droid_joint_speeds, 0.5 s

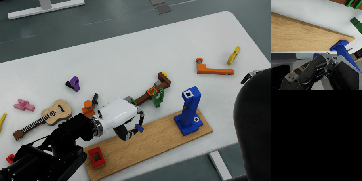R joints 36 -81 6 110 -24 -19 32, 363 -240 207, 26 95 14, 96 -25 -10, 32, tips -46 122 179, -51 176 197, -52 124 145, -72 130 134, -91 136 124. L joints -57 33 -3 -81 96 12 -16, 383 57 86, -33 -62 -71, 63 -71 32, 13, tips 52 117 185, 55 168 195, 55 125 144, 76 130 135, 96 133 126. Camera -14 172 858, 56 -15 -82, -26 -97 0

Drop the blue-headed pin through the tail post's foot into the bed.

[-0.27, 0.03, 0.28, 0.07, 0.02, 0.15, -0.05, 0.59, 0.000, 0.000, 0.000, 0.000, 0.000, 0.000, 0.000, 0.000, 0.000, 0.000, 0.000, 0.000, 0.000, 0.000, 0.000, 0.11, 0.06, -0.06, -0.05, -0.08, 0.15, -0.04, 1.00, 0.000, 0.000, 0.000, 0.000, 0.000, 0.000, 0.000, 0.000, 0.000, 0.000, 0.000, 0.000, 0.000, 0.000, 0.000]
